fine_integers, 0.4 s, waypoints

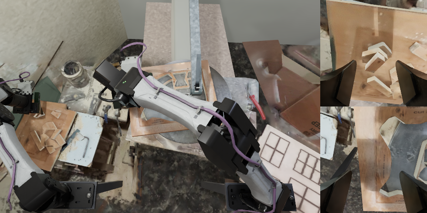R 310 89 407, 41 6 -91, 13 -99 0, 83. L 360 640 91, 19 -2 -98, 0 -100 2, 68. Camera 62 -6 1102, 31 1 -95, 1 -100 -1
30984,8923,40668,-30350,-1960,-6531,8271,35957,64022,9146,31110,-7,2963,6822

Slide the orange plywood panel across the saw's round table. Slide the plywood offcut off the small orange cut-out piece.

30967,8957,39191,-30318,-2090,-6530,8250,36167,64212,8066,31166,-18,3077,6788
